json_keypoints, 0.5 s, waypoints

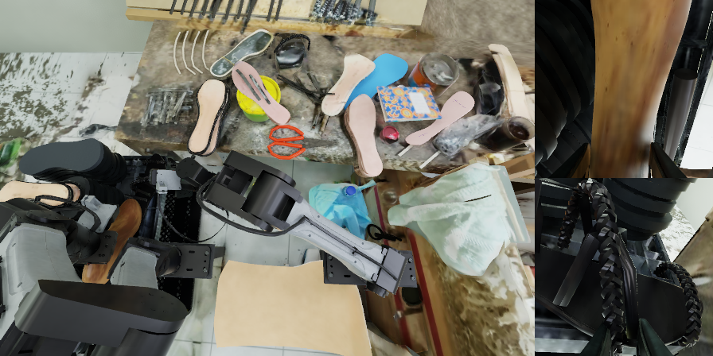R 231 334 -59, 16 94 -31, 94 -5 34, 17. L 14 403 45, -20 31 -93, -4 -95 -30, 37. Camera 51 -19 586, 28 4 -96, 3 -100 -4
{"right": {"points": [211.9, 221.8, -21.7, 213.7, 335.2, -65.3, 248.7, 333.4, -52.6]}, "left": {"points": [38.0, 366.8, 156.8, 13.4, 376.4, 36.4, 15.4, 430.3, 53.6]}}

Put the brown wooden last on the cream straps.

{"right": {"points": [196.3, 223.6, -23.1, 193.6, 336.7, -66.2, 223.3, 336.9, -56.0]}, "left": {"points": [42.5, 364.0, 163.2, 26.5, 377.1, 43.7, 28.5, 411.1, 52.3]}}
